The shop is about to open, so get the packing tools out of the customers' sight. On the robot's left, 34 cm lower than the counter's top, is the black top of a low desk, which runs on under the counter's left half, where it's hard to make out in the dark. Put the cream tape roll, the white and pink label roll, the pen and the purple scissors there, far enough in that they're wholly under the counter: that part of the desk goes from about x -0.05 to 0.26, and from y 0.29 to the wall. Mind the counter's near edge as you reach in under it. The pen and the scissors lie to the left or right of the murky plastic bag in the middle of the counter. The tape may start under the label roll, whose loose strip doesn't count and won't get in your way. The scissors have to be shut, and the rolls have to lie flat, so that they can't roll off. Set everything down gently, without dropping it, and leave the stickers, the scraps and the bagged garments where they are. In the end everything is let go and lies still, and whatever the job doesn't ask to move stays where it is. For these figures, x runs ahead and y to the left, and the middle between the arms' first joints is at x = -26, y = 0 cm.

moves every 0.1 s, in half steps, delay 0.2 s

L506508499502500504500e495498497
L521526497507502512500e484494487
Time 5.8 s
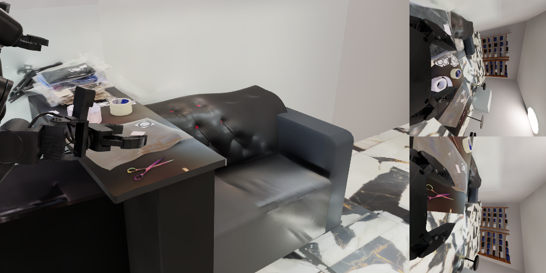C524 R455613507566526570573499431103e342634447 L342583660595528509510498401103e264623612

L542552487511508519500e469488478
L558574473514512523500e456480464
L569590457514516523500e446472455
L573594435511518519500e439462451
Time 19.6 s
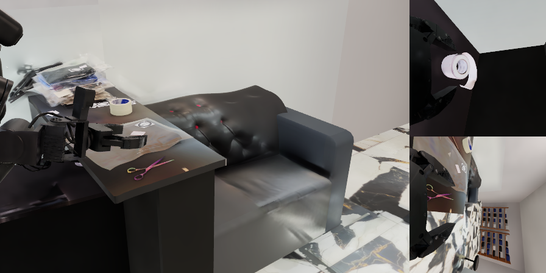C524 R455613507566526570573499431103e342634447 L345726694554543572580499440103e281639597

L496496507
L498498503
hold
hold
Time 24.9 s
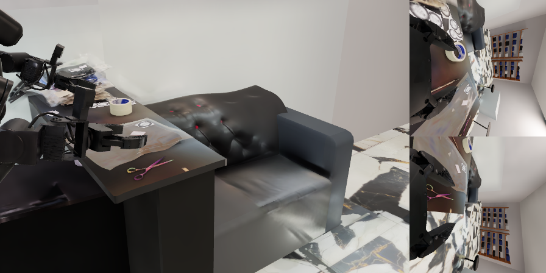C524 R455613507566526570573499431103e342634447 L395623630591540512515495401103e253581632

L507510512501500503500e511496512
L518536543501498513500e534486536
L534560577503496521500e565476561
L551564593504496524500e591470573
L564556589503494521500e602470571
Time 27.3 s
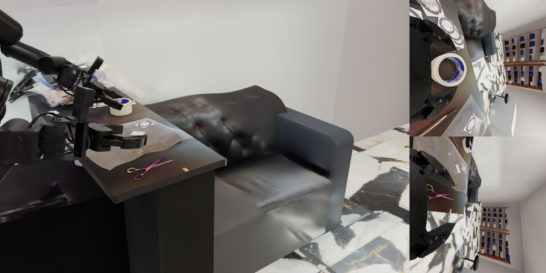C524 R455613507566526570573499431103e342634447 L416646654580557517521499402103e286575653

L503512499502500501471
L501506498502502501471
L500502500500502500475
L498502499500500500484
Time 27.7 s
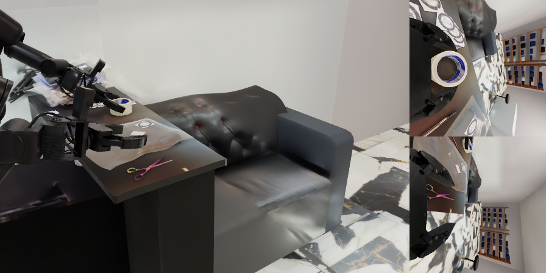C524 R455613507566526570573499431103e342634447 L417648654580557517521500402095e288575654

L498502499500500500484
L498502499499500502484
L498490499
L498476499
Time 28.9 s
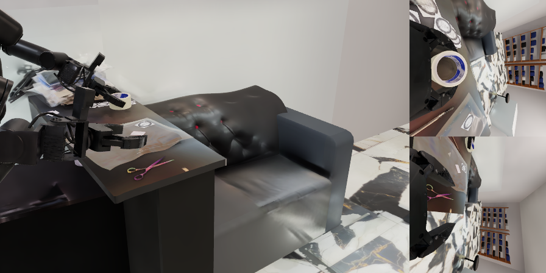C524 R455613507566526570573499431103e342634447 L417642653580558516520500402091e286574653

L501494503
L502494501
hold
hold
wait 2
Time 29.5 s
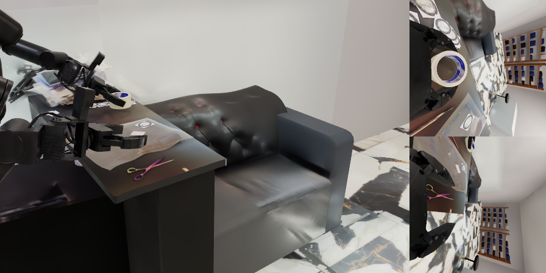C524 R455613507566526570573499431103e342634447 L417641654580558517521500402091e284574652

L492496495e488500497
L469486478499504497490e461502487
L442474453499510494490e425504472
L422464433498512492490e398508455
L418450418498510489490e389514440
L425436410500510486490e391518429
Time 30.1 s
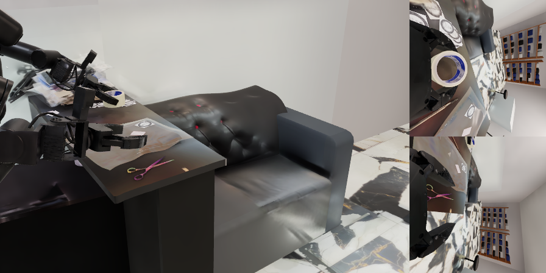C524 R455613507566526570573499431103e342634447 L407636644583555512514499401091e273575647

L437436414503510485490e405518426
L450448427500508488490e427516433
L470468454500504493490e455510456
L488486482e481504481
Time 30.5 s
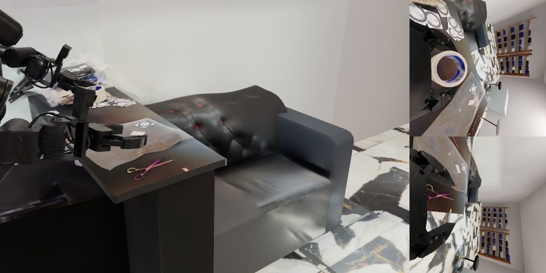C524 R455613507566526570573499431103e342634447 L394625627588548505507498400091e256577636

L498496496
hold
hold
hold
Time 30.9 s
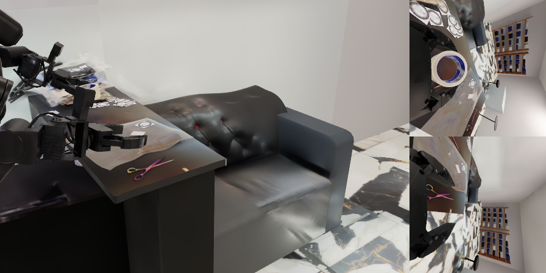C524 R455613507566526570573499431103e342634447 L393623625589546505507499400091e251578631

hold
L493506503498498499490e493500493
L477522509491494499490e475498472
L450544518482490498490e453494443
L421560525478484497490e436482415
L390574526477480499490e427464388
L364574514478480500490e432444370
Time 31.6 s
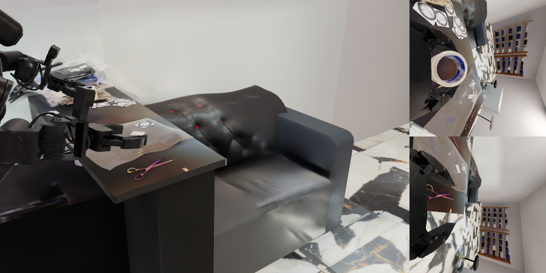C524 R455613507566526570573499431103e342634447 L385627628590543506511490401091e244576621

L344568501483480504490e445424354
L337554482488482507490e463410352
L343536462493486507490e484400356
L359518449497492508490e506402370
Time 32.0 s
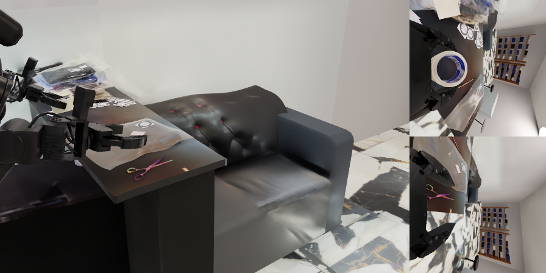C524 R455613507566526570573499431103e342634447 L358638627590542511521480404091e234564596

L383508445499494509490e519412391
L412502452499496509490e523430417
L447500468498498506490e518456450
L475502486e509480479
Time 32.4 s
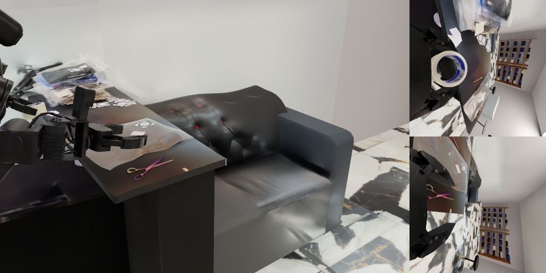C524 R455613507566526570573499431103e342634447 L336639616588545513524481405091e234549575

L492502497
hold
hold
hold
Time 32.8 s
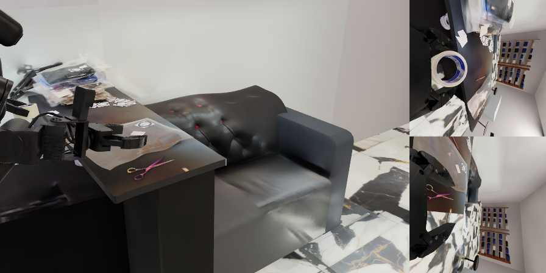C524 R455613507566526570573499431103e342634447 L333639615587547513525481405091e236545570

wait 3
L497504501e498504499
L492514509502498501490e495516497
L484530521504496501490e489534498
L478550531504494501490e485554497
L477564540504492501490e484572499
L476578549506490502490e484588499
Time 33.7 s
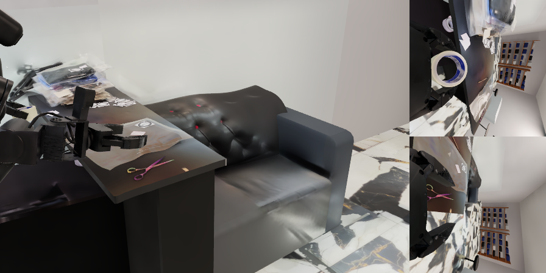C524 R455613507566526570573499431103e342634447 L330643618587547515526482405091e235550570

L478590555506490502490e488602504
L483600558506490502490e493612507
L491610561506490502490e501622513
L501618565506490502490e511628519
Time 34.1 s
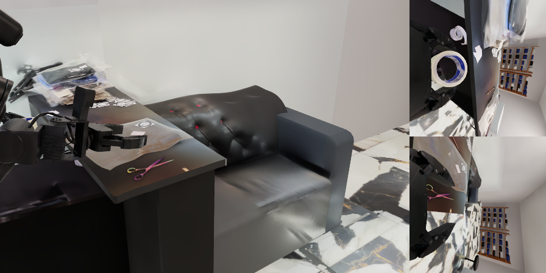C524 R455613507566526570573499431103e342634447 L323663629584549524534487407091e232570571

L512622570503492502490e523632527
L525622571503492502490e533630533
L538618573505494503490e544626538
L548614572503494502490e554620545
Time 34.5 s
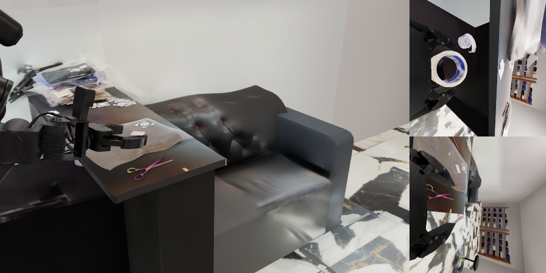C524 R455613507566526570573499431103e342634447 L322688641580551531541491409091e236594575

L555604577503494502490e564610549
L561596575504496505490e569598552
L565582576504496505490e573586552
L567570573504498505490e573574552
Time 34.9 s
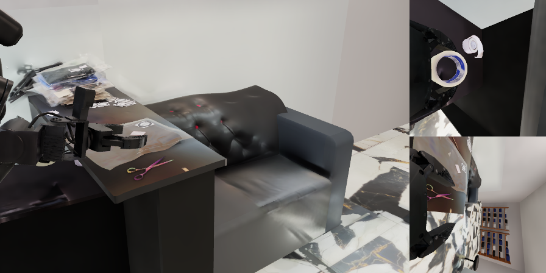C524 R455613507566526570573499431103e342634447 L329711655577554534544494411091e247615583

L565558569504498505490e572562551
L560546565505498503490e567548548
L553534558505498503490e561538542
L545524548e549528534
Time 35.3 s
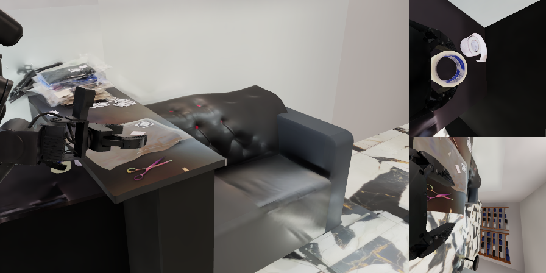C524 R455613507566526570573499431103e342634447 L339724666574557536546497411091e258627592

L535514537502500501490e537518527
L524506522e522510517
L512500510e510504507
L505502503
